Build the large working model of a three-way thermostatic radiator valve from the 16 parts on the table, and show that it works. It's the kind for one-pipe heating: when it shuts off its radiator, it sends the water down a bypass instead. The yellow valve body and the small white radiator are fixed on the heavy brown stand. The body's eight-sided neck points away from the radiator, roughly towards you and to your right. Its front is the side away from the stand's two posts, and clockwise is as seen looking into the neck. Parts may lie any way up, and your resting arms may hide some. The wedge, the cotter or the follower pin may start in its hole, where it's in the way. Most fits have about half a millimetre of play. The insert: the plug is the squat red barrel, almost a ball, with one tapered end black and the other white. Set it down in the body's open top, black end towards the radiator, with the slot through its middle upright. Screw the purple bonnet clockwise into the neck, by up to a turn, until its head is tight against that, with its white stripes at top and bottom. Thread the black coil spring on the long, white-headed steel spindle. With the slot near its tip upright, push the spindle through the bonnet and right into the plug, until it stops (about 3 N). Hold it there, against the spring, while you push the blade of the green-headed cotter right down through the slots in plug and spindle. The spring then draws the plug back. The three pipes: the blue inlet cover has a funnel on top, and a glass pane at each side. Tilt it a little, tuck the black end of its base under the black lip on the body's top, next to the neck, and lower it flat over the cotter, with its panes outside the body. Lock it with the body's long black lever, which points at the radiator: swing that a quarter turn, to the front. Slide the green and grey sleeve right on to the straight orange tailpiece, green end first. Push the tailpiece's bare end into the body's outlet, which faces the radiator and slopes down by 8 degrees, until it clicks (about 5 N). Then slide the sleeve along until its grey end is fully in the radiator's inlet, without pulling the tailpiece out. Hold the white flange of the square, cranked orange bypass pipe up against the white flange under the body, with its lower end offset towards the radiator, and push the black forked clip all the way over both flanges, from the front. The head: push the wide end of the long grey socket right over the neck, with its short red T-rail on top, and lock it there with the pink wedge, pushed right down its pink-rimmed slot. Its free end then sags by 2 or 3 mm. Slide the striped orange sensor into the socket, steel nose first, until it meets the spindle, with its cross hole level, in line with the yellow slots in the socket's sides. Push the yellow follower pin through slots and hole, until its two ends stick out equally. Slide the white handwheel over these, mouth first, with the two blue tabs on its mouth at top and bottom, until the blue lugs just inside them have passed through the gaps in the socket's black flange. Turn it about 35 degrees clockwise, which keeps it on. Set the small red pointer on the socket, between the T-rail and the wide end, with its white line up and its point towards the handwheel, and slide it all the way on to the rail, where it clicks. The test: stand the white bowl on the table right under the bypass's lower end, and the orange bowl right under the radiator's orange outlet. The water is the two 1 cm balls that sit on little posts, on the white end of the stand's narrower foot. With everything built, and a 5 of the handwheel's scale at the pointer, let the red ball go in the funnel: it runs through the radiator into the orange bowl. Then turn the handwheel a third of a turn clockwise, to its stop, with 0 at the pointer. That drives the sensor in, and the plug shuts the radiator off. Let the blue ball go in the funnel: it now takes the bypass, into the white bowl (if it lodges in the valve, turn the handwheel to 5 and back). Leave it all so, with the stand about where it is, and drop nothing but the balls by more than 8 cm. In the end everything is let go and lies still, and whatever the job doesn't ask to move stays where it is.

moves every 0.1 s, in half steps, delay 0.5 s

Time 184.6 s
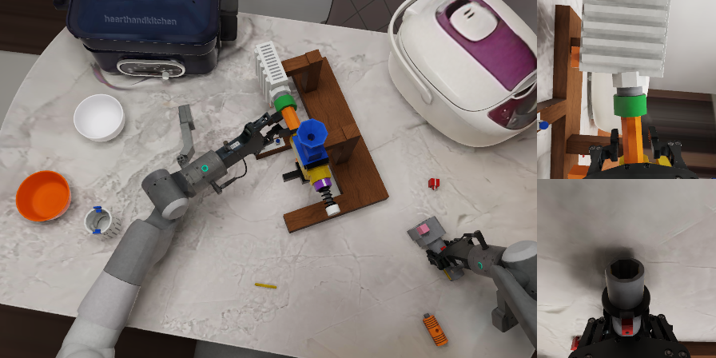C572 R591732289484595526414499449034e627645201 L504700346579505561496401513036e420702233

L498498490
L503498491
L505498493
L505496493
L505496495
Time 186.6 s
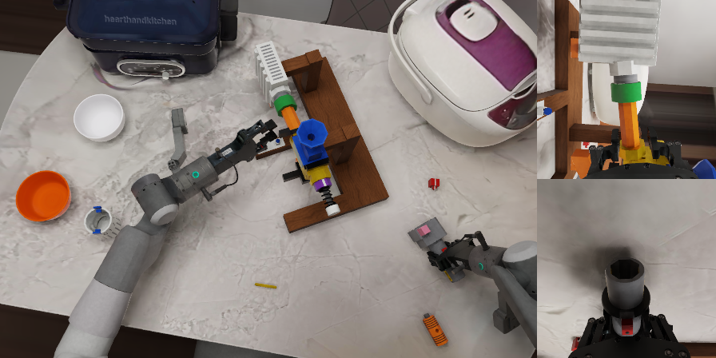C572 R591731288484596525414499449034e627644201 L500698341582506557499401511032e416700230

R446466495 L488452427534536545500
R440460496500498498490 L501456433536536547500
R435458488498500498490 L512460435536536547500
R431452489 L529464441536536545500e471420559
R429448487 L538468445536538545500e484418574
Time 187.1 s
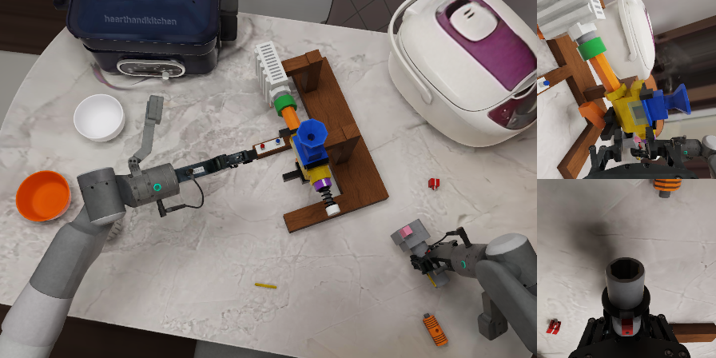C572 R576720283483597517413494451034e627642206 L491684318590529533537410476028e396686231

R418438481506498501490 L546476450536538547500
R412428480510498500490 L557478454535536543500
R409424491512506498490 L570480456535536539500
R410422507515514495490 L574486459533536539500e556412608
R432446519509518494490e458434580 L579490465530534538500e570396604
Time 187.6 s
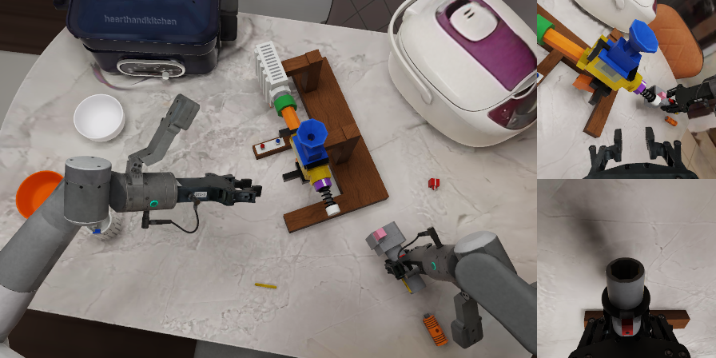C572 R561711280484598515413494452034e626638215 L494677303582555518554439442028e389671241

R456472526503518495490e458436564 L577494475530530536500
R483486521501512496490 L572498482523524527500
R495492509 L563502488516518522500e575422550
L534502494508510511500e538446524
Re497482496 L510498500505504503500
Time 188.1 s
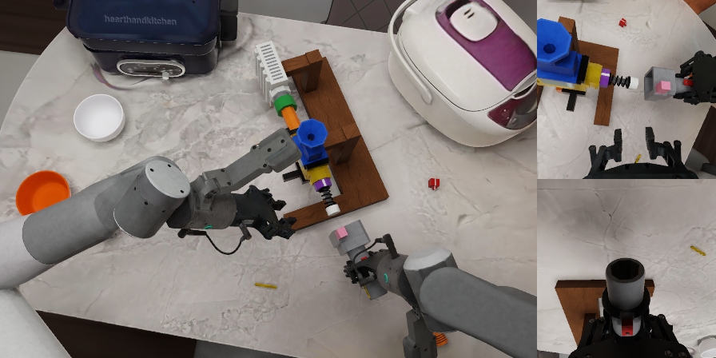C572 R538694278488596524408498461034e621629230 L511675291559580515545484412028e401652266

Re497482496
R500496502
hold
hold
hold
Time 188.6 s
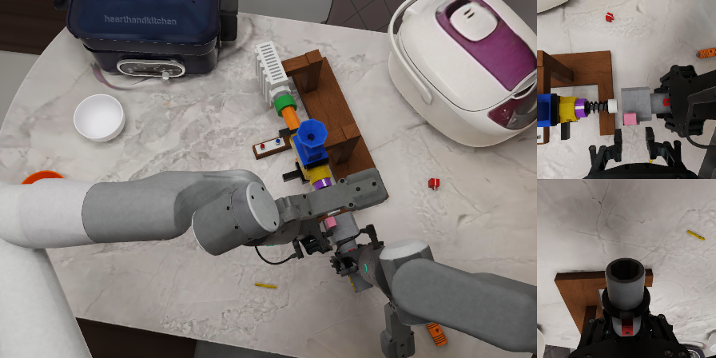C572 R536693280490597524406499465034e616622236 L523675288548586518534500406028e415637279

L509510505
L513520508498500502500
L514524502494500503500e513484506
L512520500e507474503
L509512505
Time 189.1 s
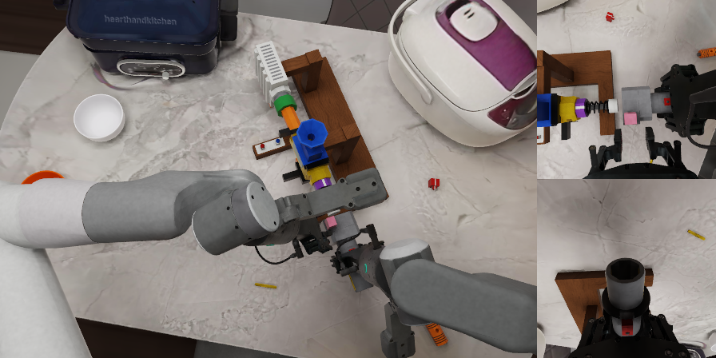C572 R536692281491596525406500466034e616621236 L523675288548586518534501406028e415637279

L509512503498500502500
L510512500498500500493e506478501
L508512499498502500493e502470500
L502510502500500502495
L503508504
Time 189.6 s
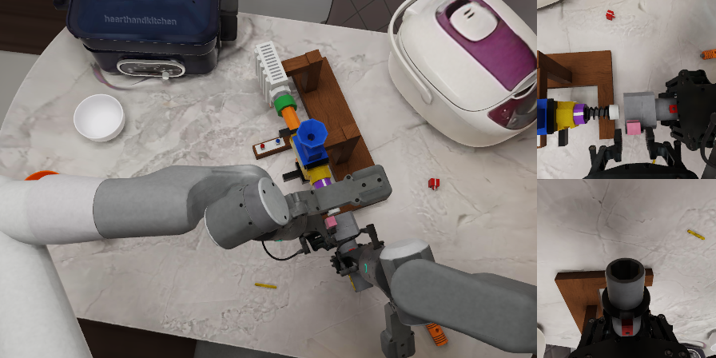C572 R536692281491596525406500466034e616621236 L525679290547587517535500406028e417635280

L504504499500500500478
L504502497500502500478e500484498
L502502500500500500485e500484498
L500500500500500500485
L500500500500500500485
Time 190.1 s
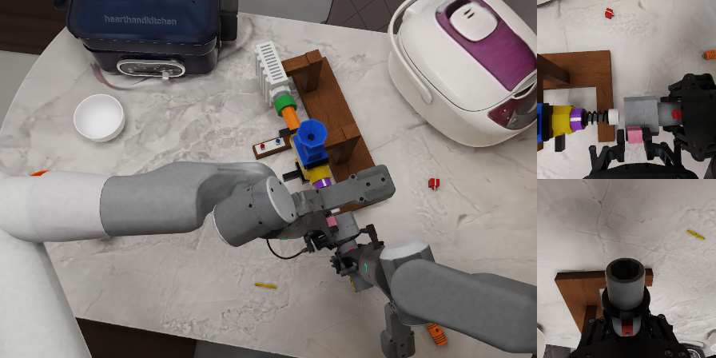C572 R536692280491596525406500466034e616621236 L527682290546587516535499406022e418631280

hold
hold
hold
hold
hold
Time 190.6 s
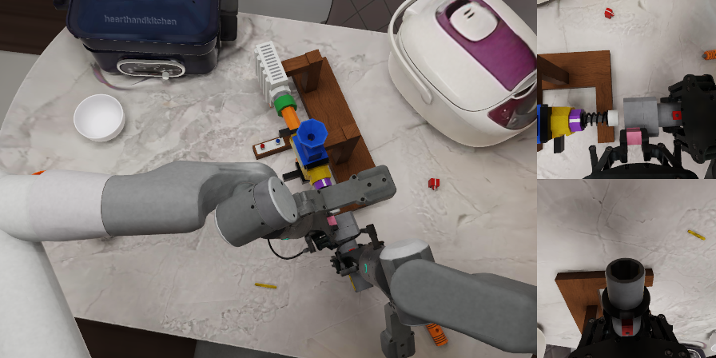C572 R536692281491596525406500466034e616621236 L527682290546587516535499406016e418630280

hold
L500486500
L502470498
L502460500
R504504499 L504456499e498436486
R506508497 L506452501e497428482
R506508497 L505448503
R508510497 L505448505
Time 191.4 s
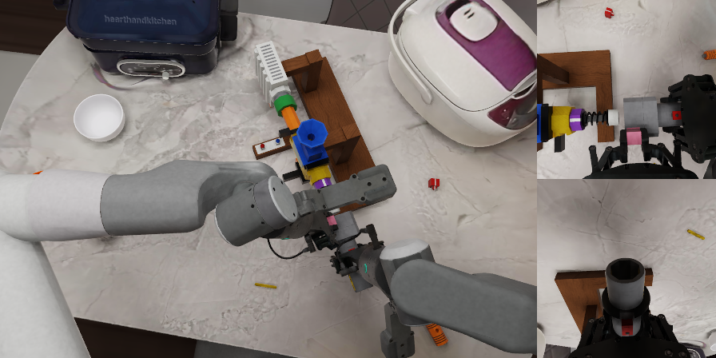C572 R536692281490596525406499465034e616620236 L526681290546588516535499406016e418627279

R507512495 L506446509
R509512494 L506458513505498495490e497456482
R509512492 L500500500500500500483
R508508497 L500500500500500500483
R507510495 L502512502500500500483
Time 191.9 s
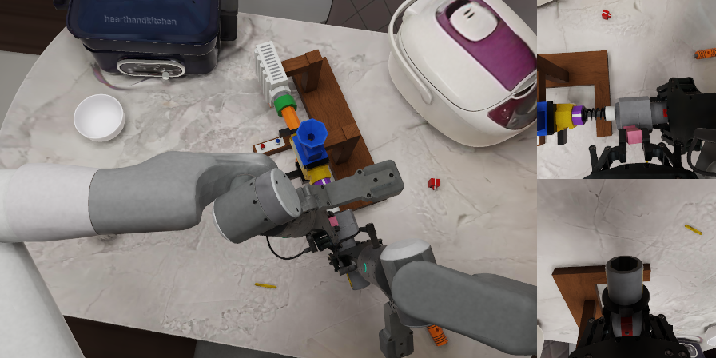C572 R535691281489596527406499465034e616620236 L526674288545588514534497406018e418617277

R506508497 L501508504
R504506497 L498504502
L497502505e497514505
L497500505e497514505
L499500504
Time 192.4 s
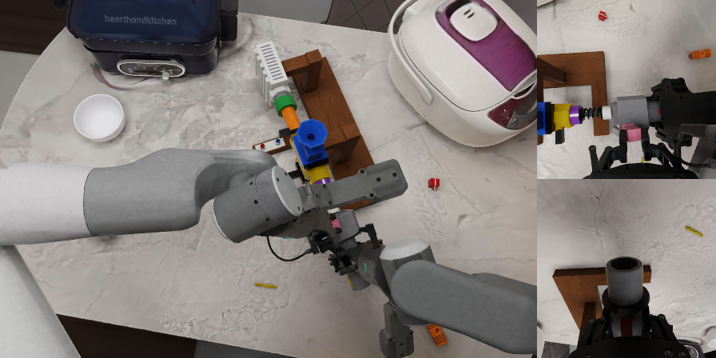C572 R535691281490596526406499465034e616620236 L527673287545588512533496406017e418612276

L497498505
L497498505
L497506509504498499490
L496514513508498497490
L494522515508496497490
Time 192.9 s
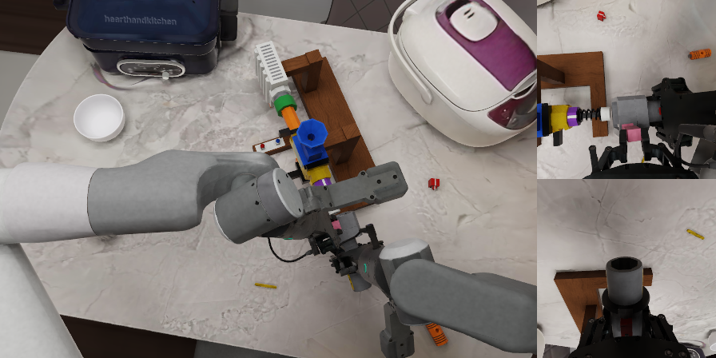C572 R536692281490596525406499465034e616621236 L527674287545588512533496406017e418615276

L494524515508496499490e491492493
L496522511e497484492
R496496499 L495518507
R496496501 L497512505
R496496501 L498512502
R496496501 L498516500
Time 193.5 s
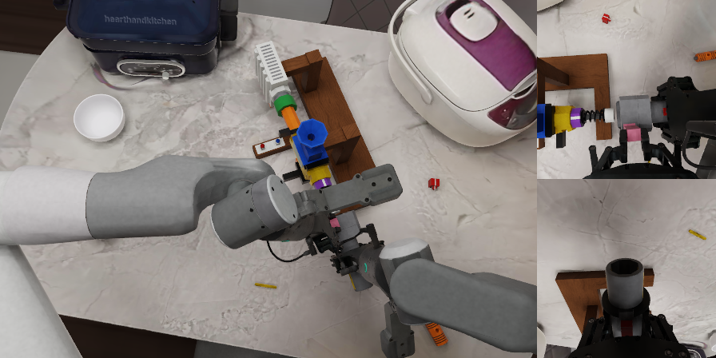C572 R537693281491597525406500466034e616621236 L527677289547587516534499406016e417616276

R496498501 L500516500e502492498
R498498500 L500516498e502490498
R496496501 L500518498
R496496501 L500516498
R496496501 L499514496
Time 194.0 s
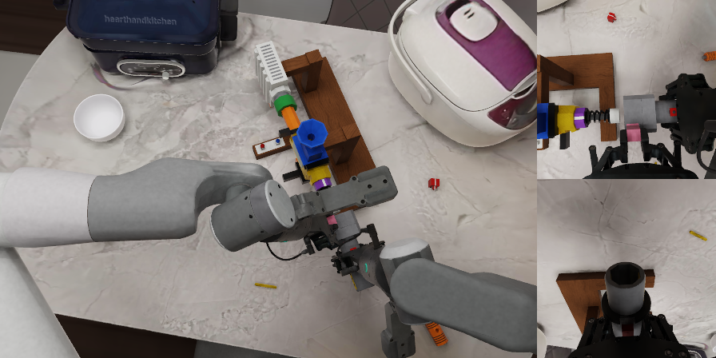C572 R537693281491597525406500466034e616621236 L526679290547586519535501406016e417614275

R496496501 L501512494
R496496501 L501510494
R496496501 L501510494
R496496501 L501510494
R496496501 L501510494
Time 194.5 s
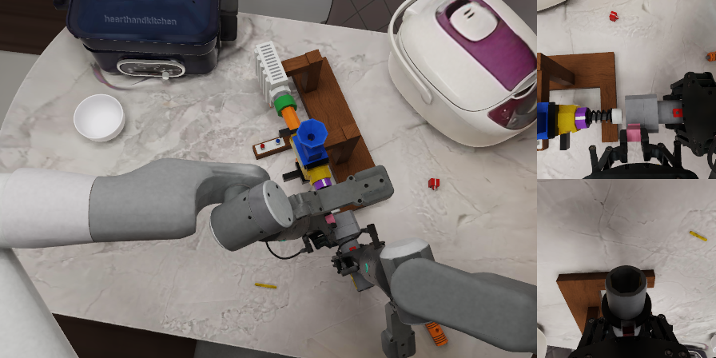C572 R537693281491597524406500466034e616621236 L526681291547586519535501406016e417613275

R496496501 L501510494
R496496501 L501510494
R496496501 L501508494
R496496501 L501508494
R496496503 L501510494
R496496503 L501510494
R496496501 L501508494
R496496501 L500504500500500500514
R496496503 L499498504500498500514
R496498501 L498500502500498500512
R507504503
R506504501 L498488490498502500500
R504502501 L495476485
L483464507
L472460529
L468474562e473502486
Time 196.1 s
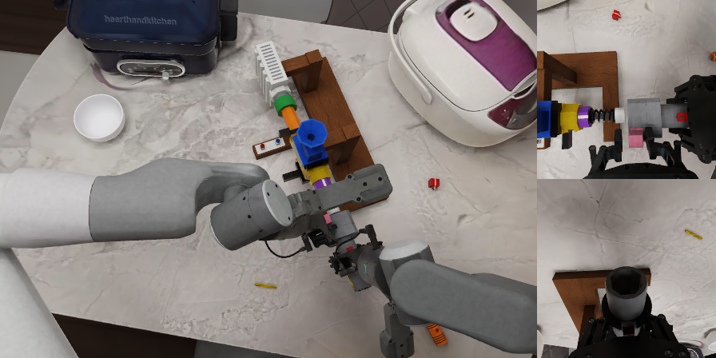C572 R535692280490596525406499465034e616620236 L526681292546586520536502407028e416613275

L467494580e481512493
L471506568
L481508546
L493506519
L499502504e502492498
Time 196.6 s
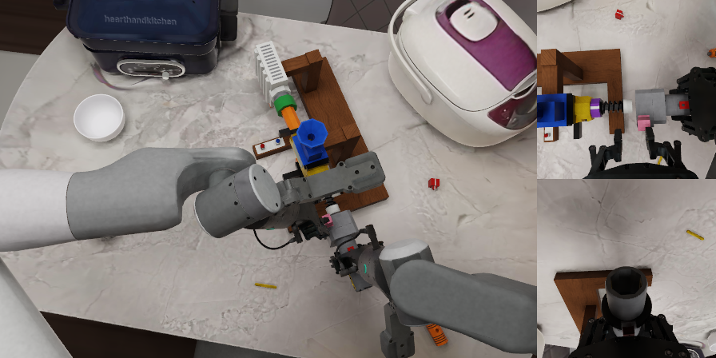C572 R536692280490596525406500465034e616620236 L520674297547586519535502406028e412612272

L503500495e502490498
hold
L505500495
L505502495
L503502495
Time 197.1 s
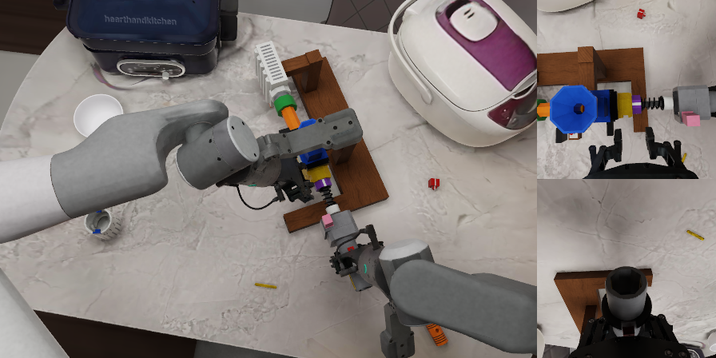C572 R536692280490596525406500465034e616620236 L516675308546586519536502407028e410614272

hold
hold
hold
hold
R499502504505500505490
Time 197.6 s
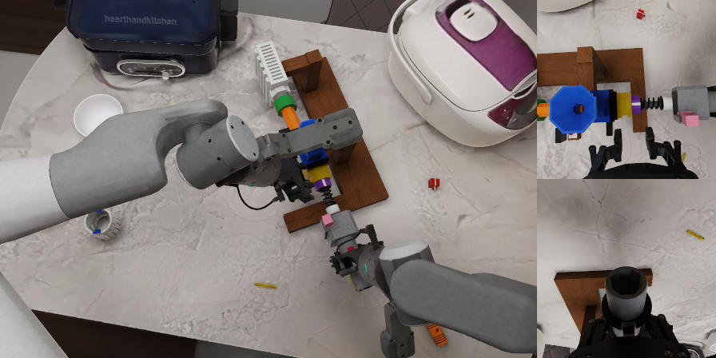C572 R536692280490596525406500465034e616621236 L516675308546586519536502407028e410613271

R497506509510500509490
R497508505510498511490
R495506505510498513490e517504469
R492504511505500507490e504492489
R493500517
R491498520
R494498511
R495500509
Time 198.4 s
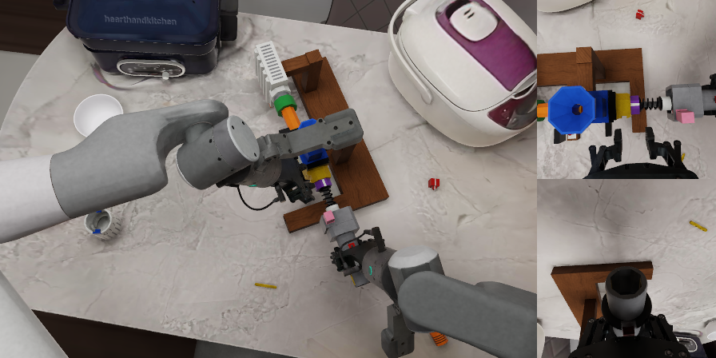C572 R536693283485594531406496465034e618623233 L516675308547586519536501407028e410613271

R493500509
R492500511e491484508
R492500511e491482508
R496498515
R495498509
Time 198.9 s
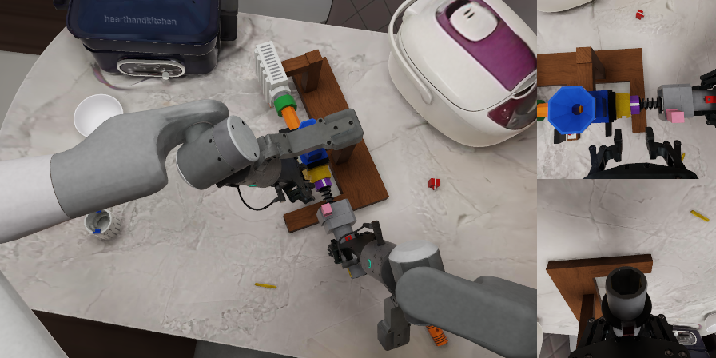C572 R534694286483593533406495466034e618622234 L516675308547586519536501407028e410613271

R496498503
hold
hold
hold
R494496503500498502490
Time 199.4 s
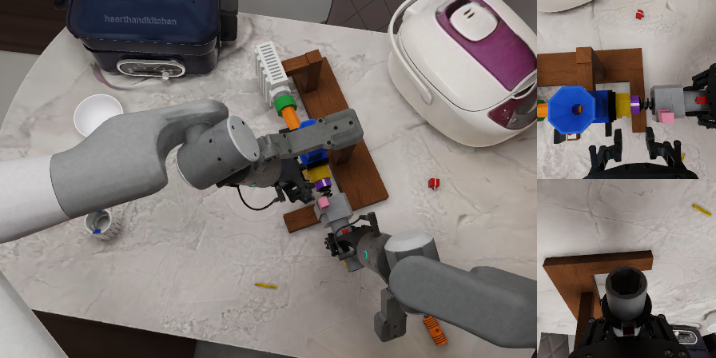C572 R533694289483593533406495465034e616620235 L516675308547586519536501407028e410613271

R493496505
R497498505
hold
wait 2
R498498502
R497500505
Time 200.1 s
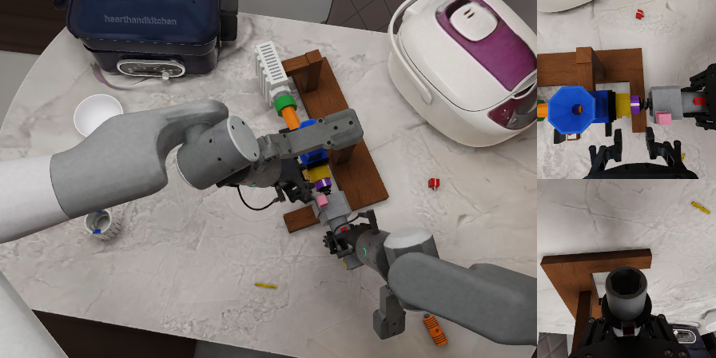C572 R533694290482593532406495465034e616620236 L516675308547586519536501407028e410613271

R497500507
R497500507
R495500509
R495500507
R497500507
R497502509
R495502509
R495502507
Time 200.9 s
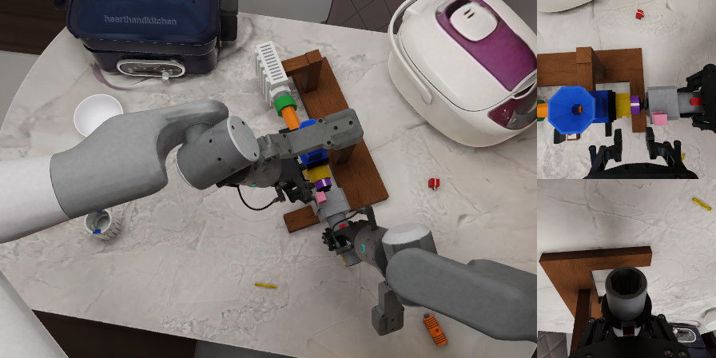C572 R532693292482593533407495465034e615619237 L516675308547586519536501407028e410613271

R495500509500496500490
R496500513500494500490
R497500509
R497500507500498500490
R497500507500496500490
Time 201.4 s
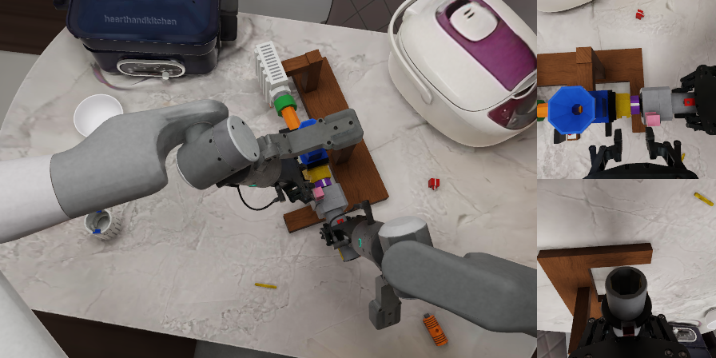C572 R531694293482593533407495465034e614619239 L516675308547586519536501407028e410613271

R495500509
R496498511
R495498507
R496498503
hold
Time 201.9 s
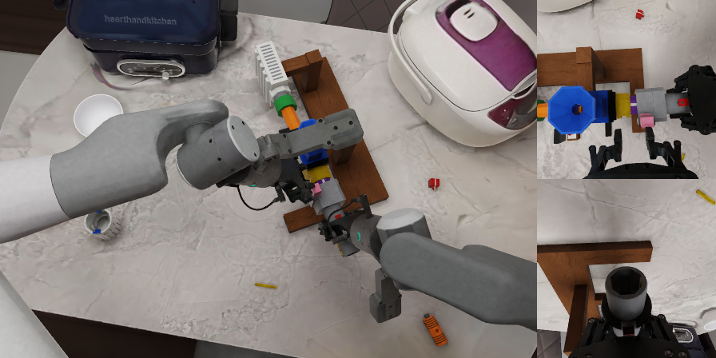C572 R530694296481593532408495461034e613619240 L516675308547586519536501407028e410613271

hold
hold
hold
hold
hold
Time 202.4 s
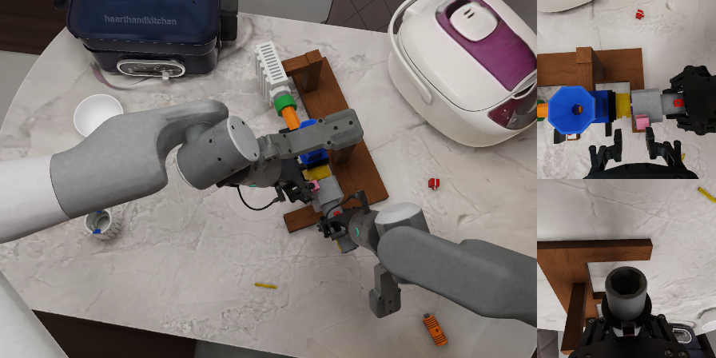C572 R530694297481593532408495460034e612619241 L516675308547586519536501407028e410613271

R502500500500506502490
R504502499500510502490
R504502499500506500490
hold
hold
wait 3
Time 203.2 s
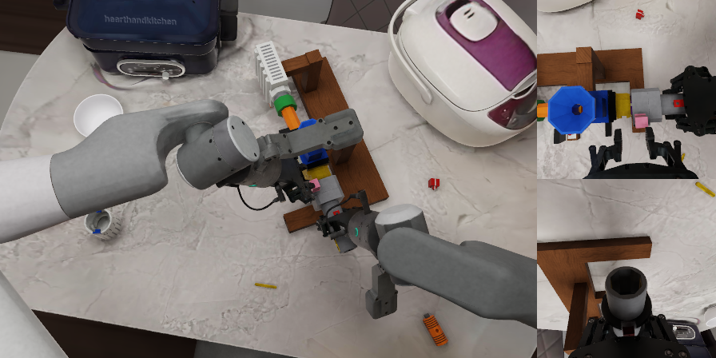C572 R530693297481593533407494464034e612619241 L516675308547586519536501407028e410613271

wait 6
R500500502
R499500504500502498490
R497500507
R495500507
R497500507
R497500507
R499502504
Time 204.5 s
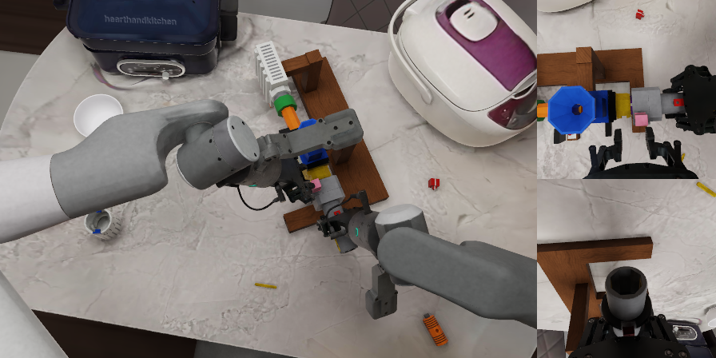C572 R530694297482593533407494465034e612619241 L516675308547586519536501407028e410613271

hold
hold
hold
L506514501498502500500
L512524502
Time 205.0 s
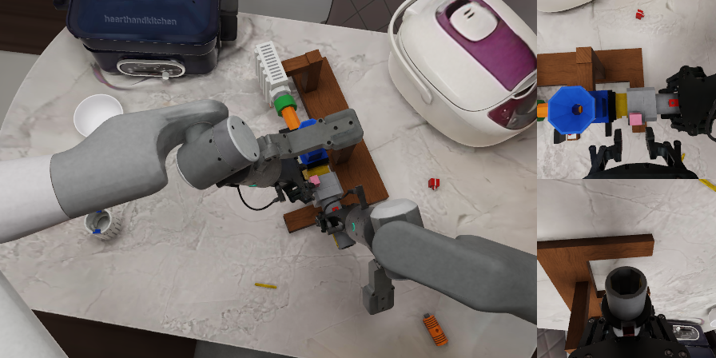C572 R529693299483593533406495465034e611619243 L516675308547586519536501407028e410613272

L515524504
L511520504e514482502
L509516503e514476498
L505510503
L503506504
L503506506500500500493
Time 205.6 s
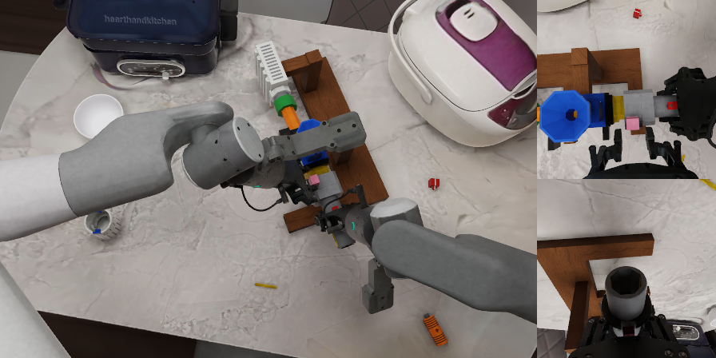C572 R529693299483593533406495465034e611619243 L518678308547587518534501406028e412614273

L505508505500500500493e510486500
L505510503500500500494e510484498
L503506506
L501502506500500500478
L501500504500500500478
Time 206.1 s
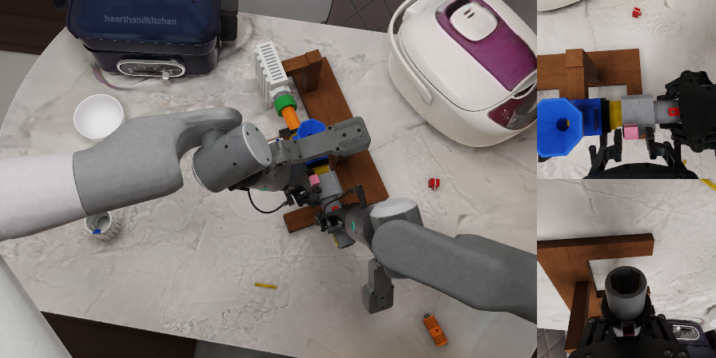C572 R529694299483593533406495465034e611619243 L520681308547587518534501406027e414611273

L500500500500500500485
L500500500500500500485
L500500500500500500485
hold
hold
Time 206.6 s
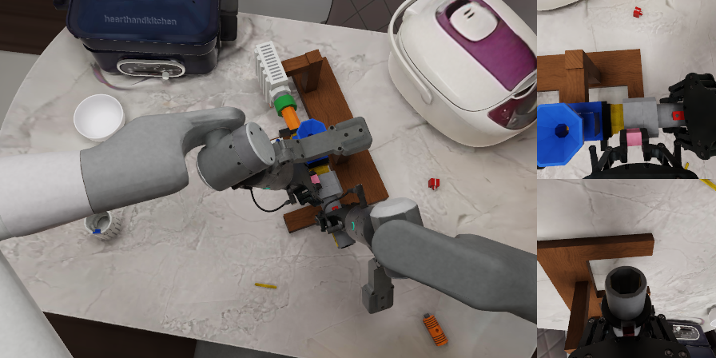C572 R529694299483593533406495465034e611619243 L520682309547587517534500406016e416610273

hold
hold
L500494500
L500486500
L500482500
L500480500
L500486500
L500492500e501486494
L500498500e501488496
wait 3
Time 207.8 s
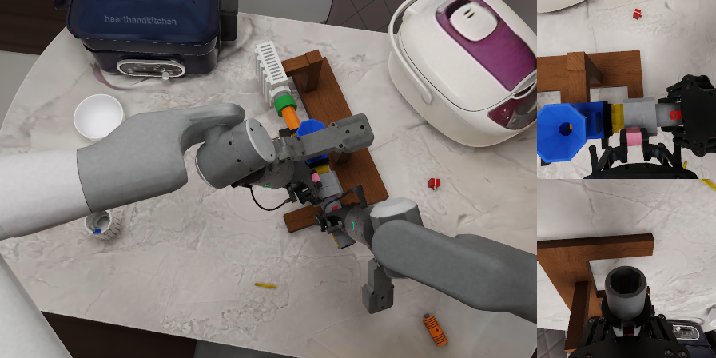C572 R529694299483593533406495465034e611619243 L520680309546587517534501406016e416609273

L500490502
L500482502
L500476502
L500476502
L500472502
L500468502e504470485
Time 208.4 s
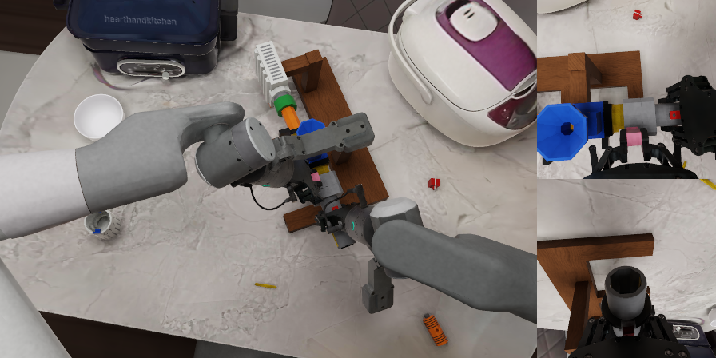C572 R529694299483593533406495465034e611619243 L520679309546587517534500406016e416607272

L500466502e505466483
L501466504
L499480504
L499492504
hold
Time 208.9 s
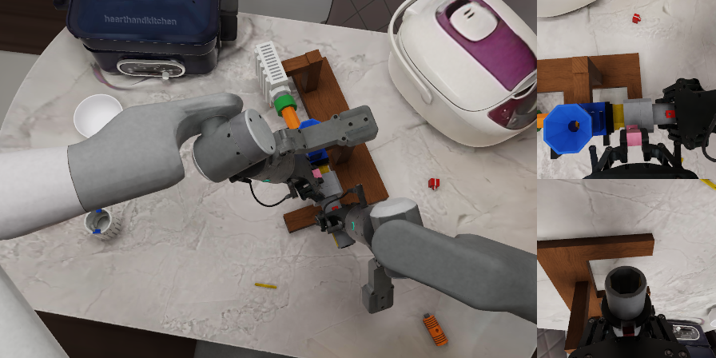C572 R529694299483593533406495465034e611619243 L520674309546587517534500406016e416605271

hold
hold
R497500505 L499498506
R496500511 L496498511
R494500515498500498490 L494498515
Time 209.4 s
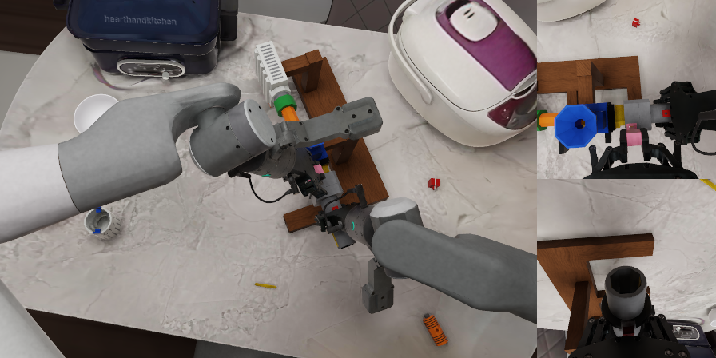C572 R529694299483593533406495465034e610619243 L520669309546587517534500406016e417601269

R494498515 L494500513
R497498509 L497502509e507482491
R495498507 L495502509e506480489
R496498511 L494500513
R496498511 L496500511
R494498513 L501502504
R492498515
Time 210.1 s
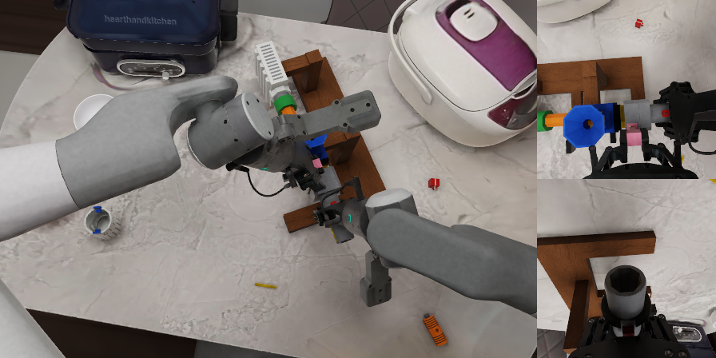C572 R529694301484594531406496465034e609618245 L520669311547587517534500406016e417600269

R492498515 Le505486493
R492498515 Le505486493
R492498515
R492498515
R492498515
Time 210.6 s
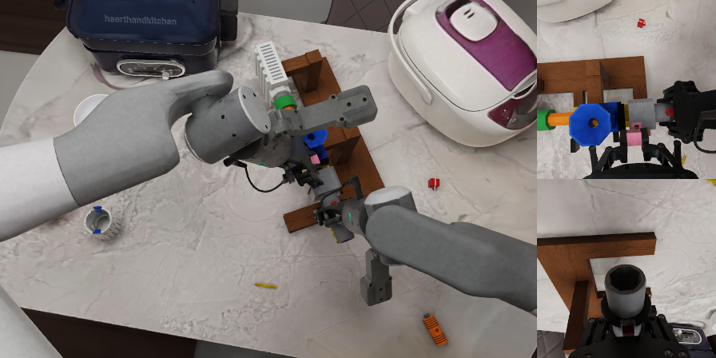C572 R529694301484594530407496465034e609618245 L519668312547587517534500406016e418598268

R494498515
R494498515
R494498515
R494498515
R494498515
R494498515
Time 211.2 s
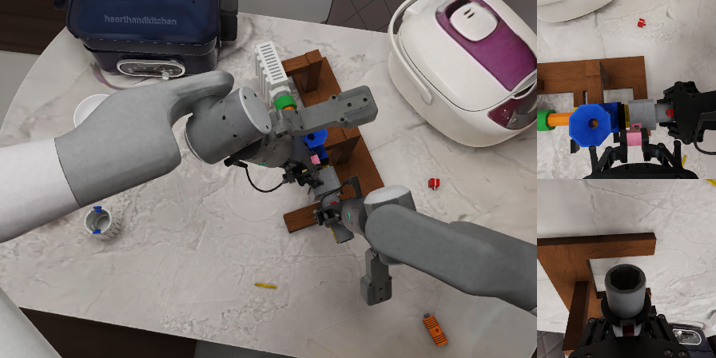C572 R529694301484594530407496465034e608618245 L519669313546587517534501406016e419597267

R494498515
R494498515
R495496507496502501490
R498496500492504499490
R498496498494502499490
R498496502
R497498505
R495498505502502502490
R495500507503504504490
